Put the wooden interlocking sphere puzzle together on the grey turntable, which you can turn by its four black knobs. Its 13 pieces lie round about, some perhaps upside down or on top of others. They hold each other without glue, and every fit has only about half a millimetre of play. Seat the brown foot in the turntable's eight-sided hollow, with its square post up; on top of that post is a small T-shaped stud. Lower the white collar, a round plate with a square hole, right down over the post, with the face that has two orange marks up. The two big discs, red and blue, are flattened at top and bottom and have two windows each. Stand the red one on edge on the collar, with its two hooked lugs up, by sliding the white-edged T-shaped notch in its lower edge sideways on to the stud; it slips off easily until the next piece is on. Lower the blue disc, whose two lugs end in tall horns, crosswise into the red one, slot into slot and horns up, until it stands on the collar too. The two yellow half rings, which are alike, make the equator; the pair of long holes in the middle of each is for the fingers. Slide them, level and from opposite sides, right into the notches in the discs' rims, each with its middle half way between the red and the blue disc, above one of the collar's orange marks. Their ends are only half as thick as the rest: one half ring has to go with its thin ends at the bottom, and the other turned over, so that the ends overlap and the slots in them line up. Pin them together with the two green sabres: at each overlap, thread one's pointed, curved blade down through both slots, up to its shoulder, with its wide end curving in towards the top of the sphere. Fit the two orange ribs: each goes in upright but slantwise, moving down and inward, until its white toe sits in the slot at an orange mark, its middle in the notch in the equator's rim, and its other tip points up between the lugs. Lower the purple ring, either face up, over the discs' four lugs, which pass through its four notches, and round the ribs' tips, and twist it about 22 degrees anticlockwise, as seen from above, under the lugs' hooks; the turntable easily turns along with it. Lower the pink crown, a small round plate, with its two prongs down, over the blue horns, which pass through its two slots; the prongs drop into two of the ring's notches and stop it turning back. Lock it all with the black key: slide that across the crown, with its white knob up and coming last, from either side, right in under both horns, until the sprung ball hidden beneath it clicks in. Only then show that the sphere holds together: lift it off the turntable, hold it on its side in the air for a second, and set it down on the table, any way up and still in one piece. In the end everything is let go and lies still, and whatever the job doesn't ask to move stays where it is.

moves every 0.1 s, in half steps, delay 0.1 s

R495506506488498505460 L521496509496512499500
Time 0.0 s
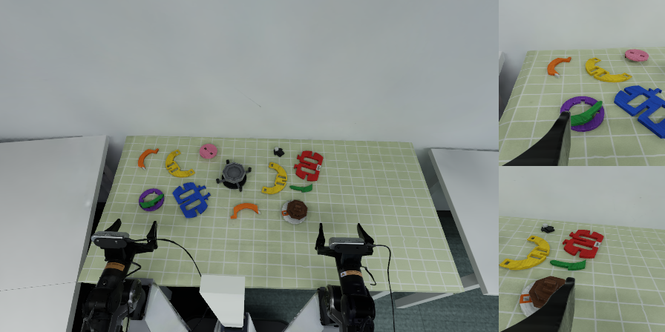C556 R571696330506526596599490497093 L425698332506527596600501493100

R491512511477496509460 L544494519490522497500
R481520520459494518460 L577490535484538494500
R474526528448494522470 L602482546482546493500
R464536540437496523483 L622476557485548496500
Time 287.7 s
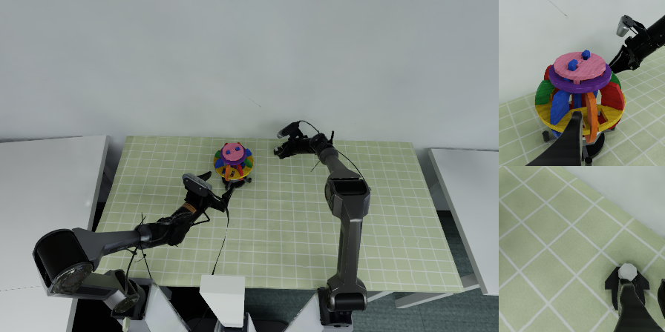C556 R539727425456574550575500566022 L486689363553523582584502445084

R490514510
R479528519
R478534521500498500500
R475534518
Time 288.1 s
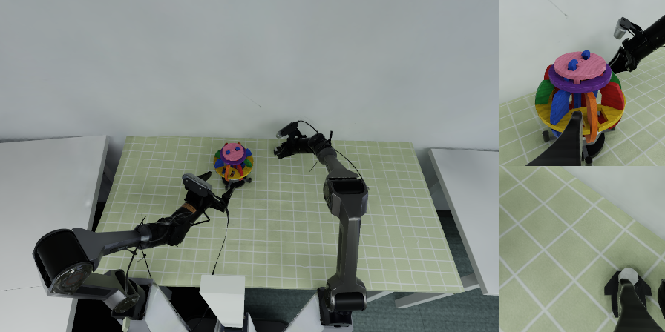C556 R536731427455574549574500567022 L486689363553523582584502445084

R480528517
R485522518
R491512514
R496504507
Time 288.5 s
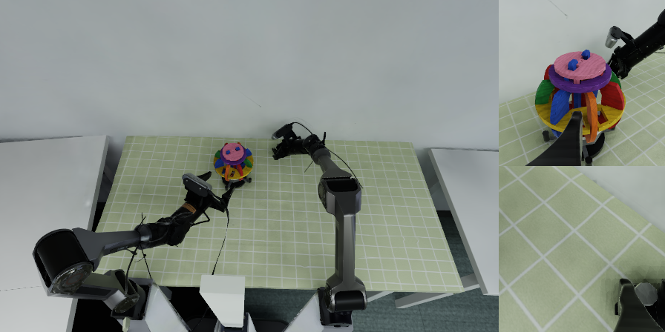C556 R533735429454574549573501568022 L485689363553523582584502445084

R499500504
R502500504
hold
hold
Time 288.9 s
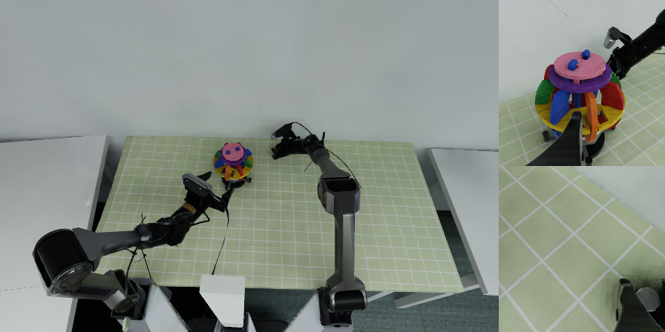C556 R533735429454574549574501568022 L485689363553523582584502445084

hold
R502502501500502500478
R502502501500502500478
R501502498500500500485
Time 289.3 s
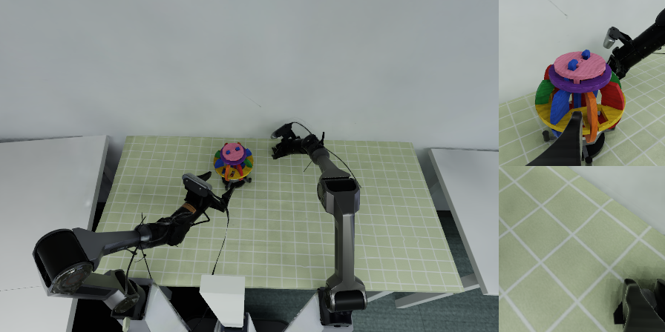C556 R533735430455574549574500567015 L485689363553523582584502445084

R501500498500500500485
R501500498498500499485
hold
hold
hold
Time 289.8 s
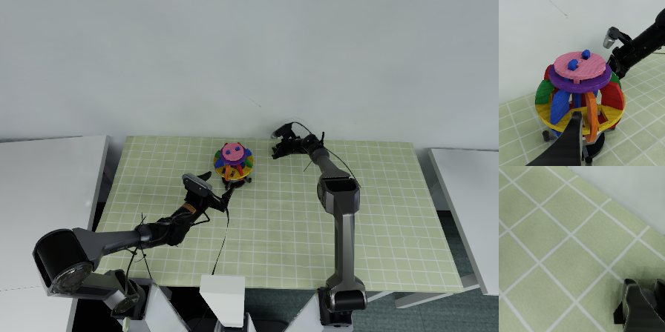C556 R533735430455575550574500567015 L485689363553523582584502445084

hold
R500488500 L498502506502502501460
R501474498 L494504513506506502460
R489440494502502501490 L489508522509510502460
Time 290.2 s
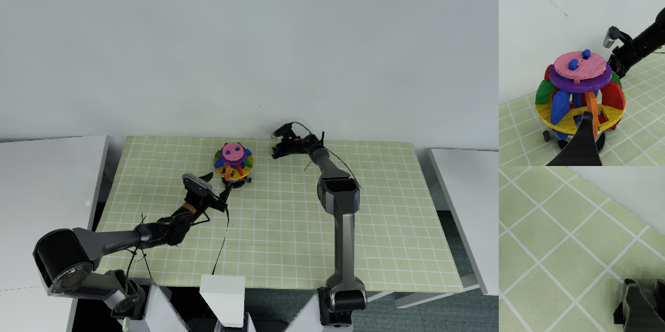C556 R534735430456575549575500567015 L485690364553523582583503445049

R479408491 L485510527512514502473
R454372483506504502490 L483512533510520500486
R434356474506506499490 L482514537507524498500
R416354467507510501490 L482516540503526497500
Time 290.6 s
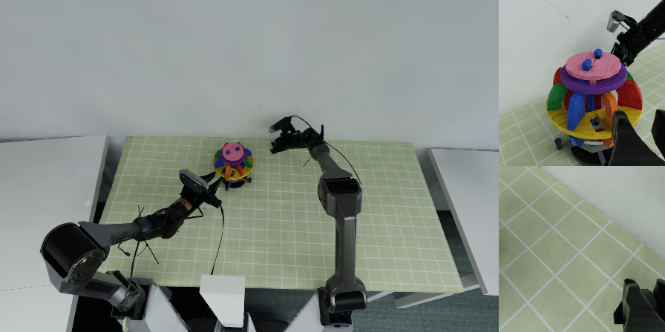C556 R529719428457574551576499565015 L481693370559520578579508439022

R406358463507512501490 L484514541499528494500
R400368461506516502490 L484508544498532493500
R397374459506520505490 L484506544495536493500
R390388451506522508490 L485506540495540496500
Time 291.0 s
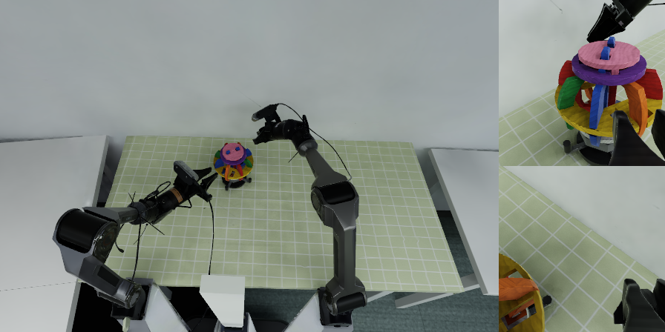C556 R511699422462573556581497559015 L477697378571521567568504427022

R385400444505526509490 L488506534493542499500
R386430437505524509490 L491506526493538502500
R391456431502524510490 L491504521495534503500
R427484447502516507490 L494502513498526506500
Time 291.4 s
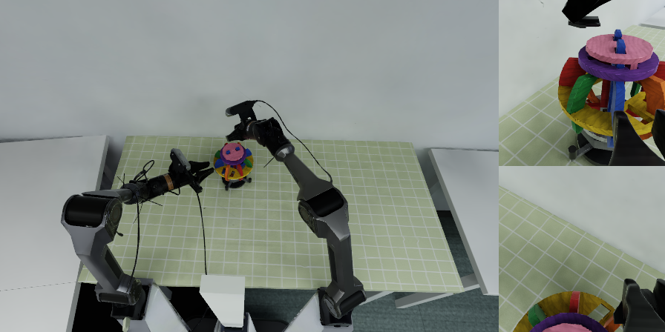C556 R491688412467571562588499548015 L474699383583524550551501414022

R463502464500512503490 L494500511499520504500
R493508481502506501490 L498496506500512503500
R504504493 L499494504500506500500
R503492497 L499492504
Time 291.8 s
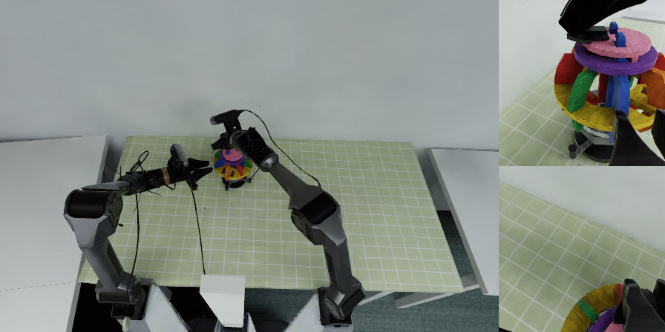C556 R486691406470572563590499544015 L474700383587526542543501410022

R501488498 L499492507
R503488500 L499492507
R502490501 L499492507
R502490501 L498494506
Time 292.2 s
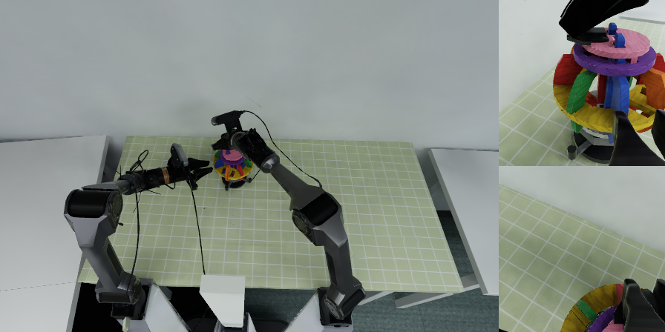C556 R486691406470571564590500544015 L474700384587526542543501410022

R502490501 L497496503
R502490501
R500490500
R500492500
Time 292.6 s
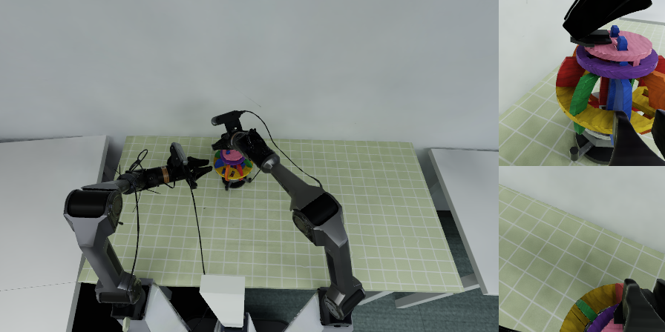C556 R486690406470571564590499544015 L473699384587525542543501410022

R500494500
hold
hold
hold
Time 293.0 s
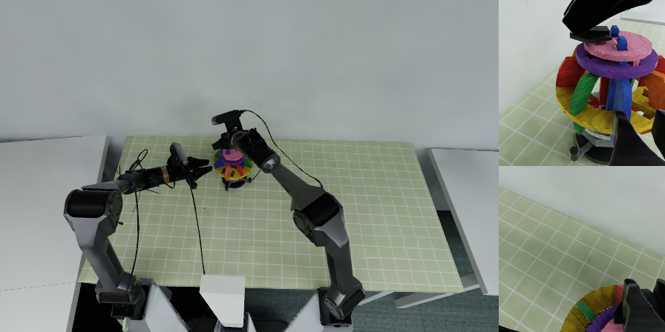C556 R486690406469570564590499544015 L473699384587525542543501410022

hold
R498502499 L519504508
L536508517
R500504497 L542512519
R498504496 L537514521
R498504496 L532514521
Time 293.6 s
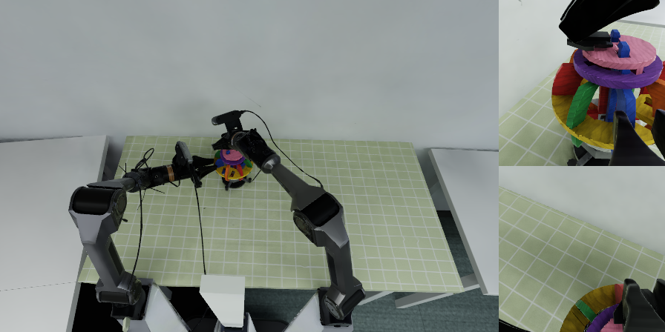C556 R487690406469570564590500543015 L479700386588525541542500409022

R495504496 L529512519
R495502496 L520510514
R495500496 L511508509
R497500497 L503506505
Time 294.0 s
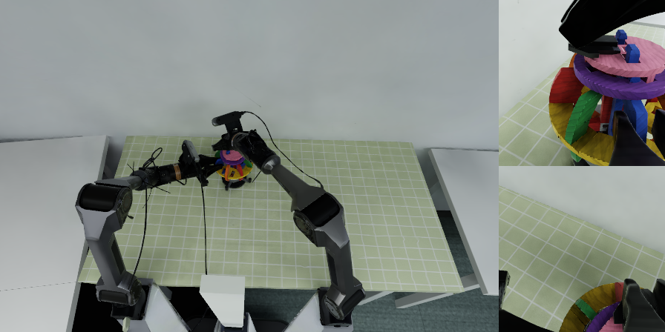C556 R487691406469570564590500543015 L482701388588525541542500409022

L501506506
L502504504
L502504504
hold
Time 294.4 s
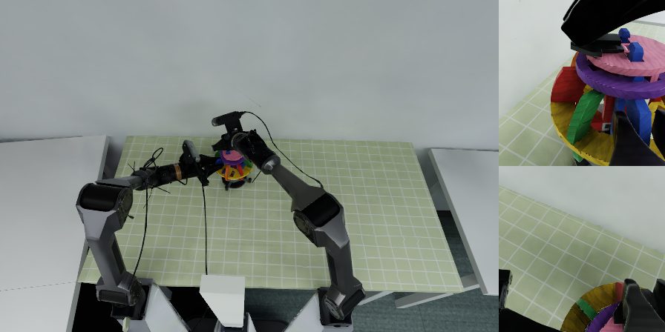C556 R486691406469570564590500543015 L482702388587525542543501410022

hold
L500500500500500500478
L500500500500500500478
L500500500500500500493
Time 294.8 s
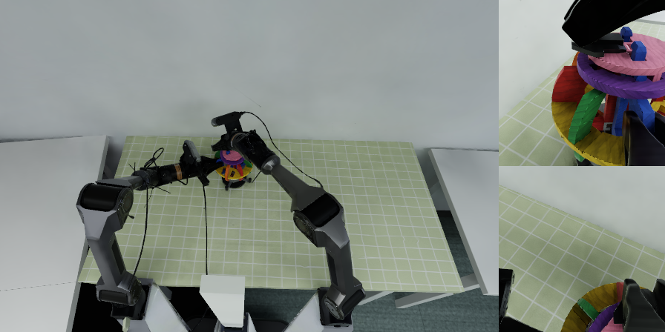C556 R486691406469570564590500543015 L482702389587526542543501410008

L500500500500500500493
L500500500500500500493
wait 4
R501502496
R504502493
R505502488
R505502488
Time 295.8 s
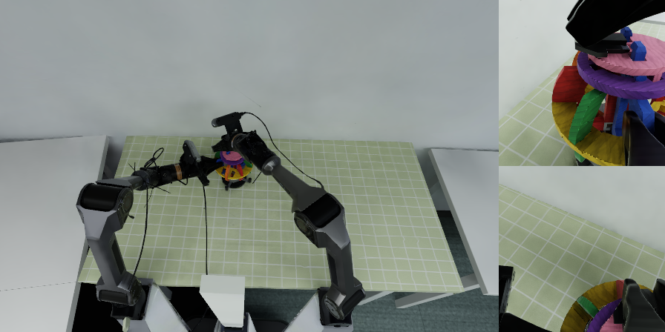C556 R487691405469570564590499544015 L482702389587526542543501410008

R506502487
R506502487
R506502487
R507502485
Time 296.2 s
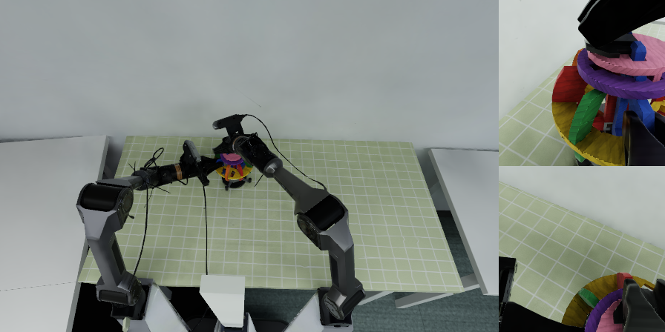C556 R487691403469570565590499544015 L482702389587526542543501410008

R507502485
R508504484
R506504487
R503504490
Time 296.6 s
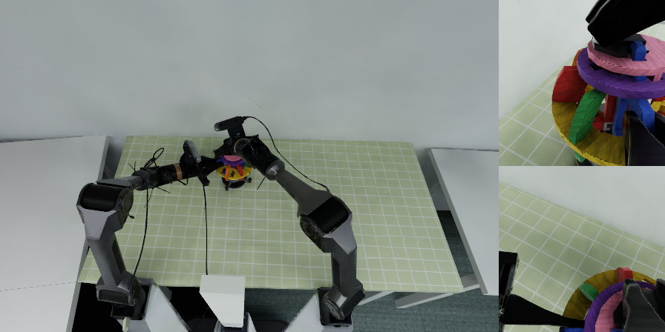C556 R488691401468569565590500544015 L482702388587526542543502410008

R504504493
R504504493
R504504493
R504504493
R504504493
R502504494
R502504494
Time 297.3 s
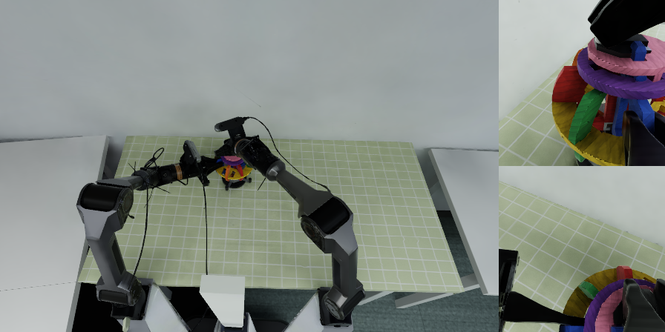C556 R489691401469569565590500544015 L482702388587526542543502410008

R501502496
hold
hold
R501502498497500500514 L500500500498500499514
R501502498497500500508 L500500500498500499511
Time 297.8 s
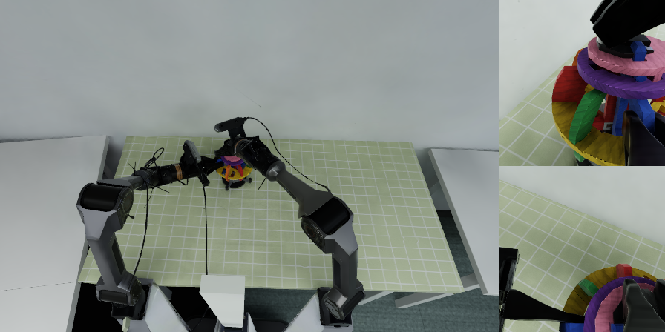C556 R489691400469570565590500543017 L482702388587526542543501410011

R498500499499500502505 L500500500500500500507
R495496506
R496496507
R496496507
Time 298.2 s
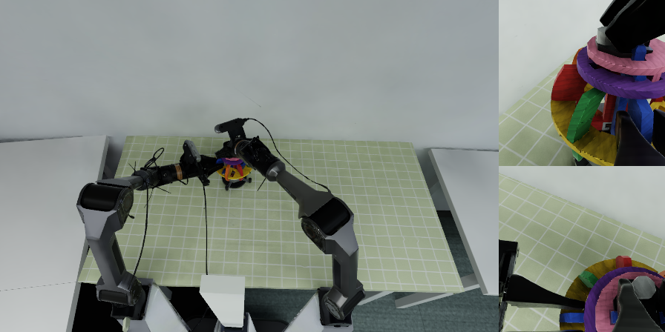C556 R489691399470571563590499543023 L482702389587526542544499410018

R496496507
R498498506
R499498504
R500500503
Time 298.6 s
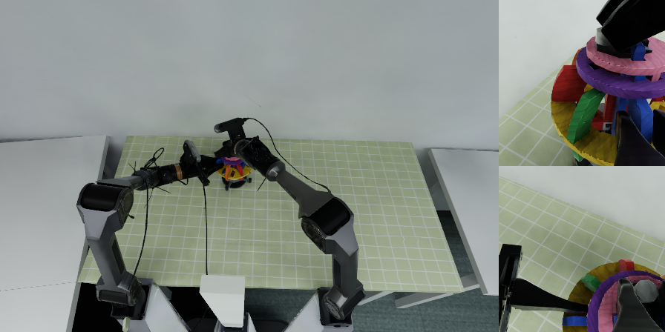C556 R488691399469570564590500544023 L482702389587526542543501410018

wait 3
R505496497 L491498495
R509492489 L481496492
R515482479 L466492482
R521470468498502499500 L453486472
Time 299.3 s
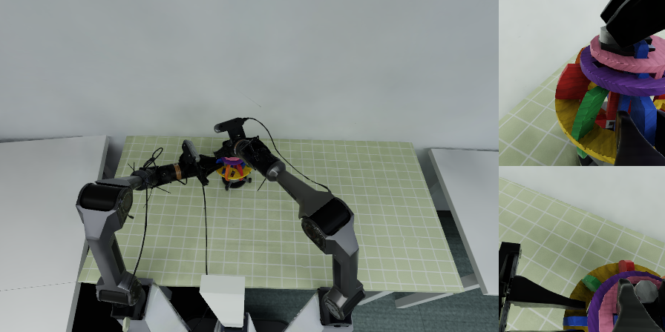C556 R489690399468570564590500544023 L480702389586526543545501410018

R524468465497496495500 L452480460498500499500
R528474463494492492500 L456476453498496499500
R528490466487482487500 L473468439497488497500
R527504470483474483500 L490462427497480497500
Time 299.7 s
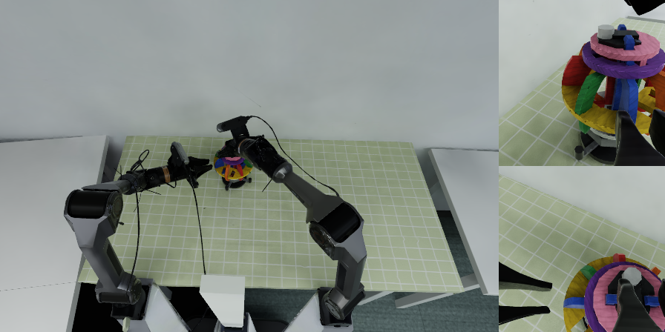C556 R492684394467571562588499548023 L472698383585526546547502412018

R526510478483466483500 L507460425500476497500
R521508481483460486500 L519462427501476498500
R517506483486462489500 L519470440501482498500
R514510486486464491500 L513478453501486498500
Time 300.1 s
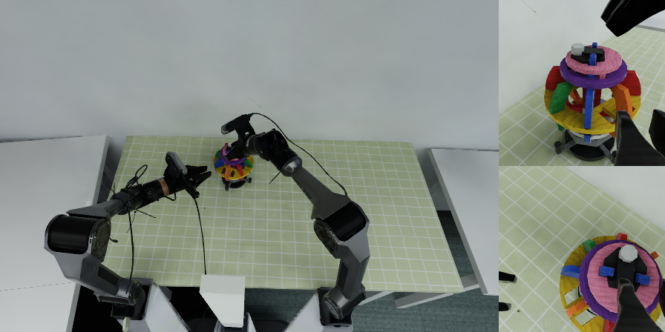C556 R496684391462578549576497565023 L475691371579524556558502418018

R511518486488470495500 L505490473498492499500
R510518488490476497500 L500500484
R506516489491486498500 L499504492
R502512491494494498500 L500506490
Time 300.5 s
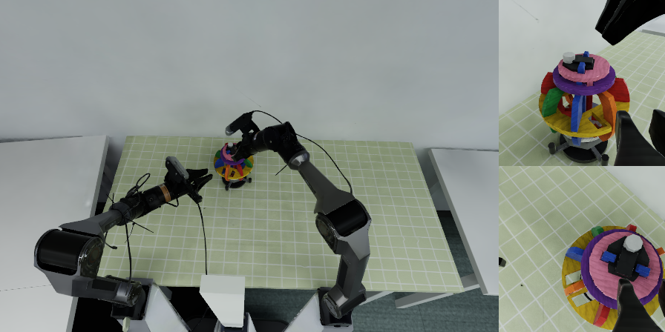C556 R497685390456581540566499575023 L475689369577523559561502420018

R501512493494498498500 L502504491
R501510496 L502504491
R501510496 L499504494
R501510496 L500502497
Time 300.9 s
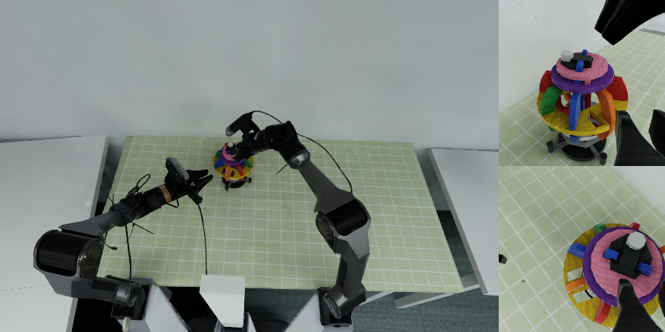C556 R497685390457581539566499575023 L475689368577524559561502420018

R503506497 L500500497
hold
hold
hold
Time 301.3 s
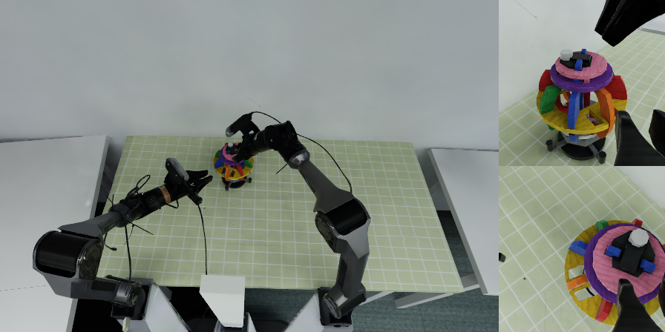C556 R497686389457582538566500575023 L475689368577524559561502420018

hold
R500502500500500500540
R500502500500500500540
R500502500500500500540
R500502500500500500540
